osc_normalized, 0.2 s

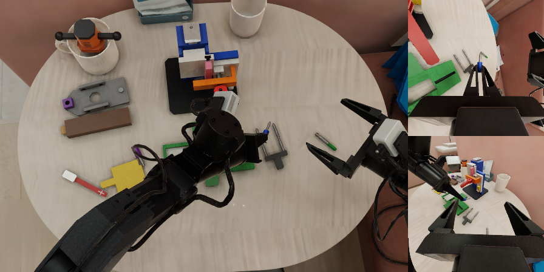R 361 -210 174, 66 73 -20, 74 -67 -1, 96. L 367 -94 108, 38 -71 -59, -26 -70 67, 10. Camera 159 26 910, 26 -1 -97, -6 -100 0

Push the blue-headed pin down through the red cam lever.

[0.000, 0.000, 0.000, 0.000, 0.000, 0.000, -0.92, 0.026, 0.066, 0.101, -0.148, 0.329, 0.243, 1.00]
